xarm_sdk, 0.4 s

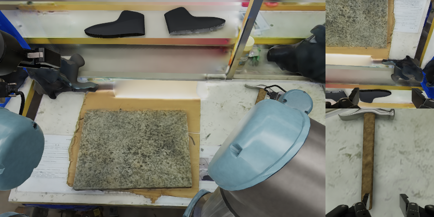R 413 -365 50, 24 -12 -96, -45 -90 0, 55. L 375 285 443, 51 -2 -86, 0 100 -2, 87. Camera 10 8 859, 52 -1 -85, -1 -100 0
right.set_servo_cartesian([412.9, -364.7, 49.7, -180.0, -15.8, -26.5])
right.set_gripper_position(530)
left.set_servo_cartesian([375.0, 284.8, 442.7, -178.4, 30.9, -179.0])
left.set_gripper_position(848)

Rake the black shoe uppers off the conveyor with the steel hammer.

right.set_servo_cartesian([443.3, -349.5, 44.1, -180.3, -8.1, -26.2])
right.set_gripper_position(526)
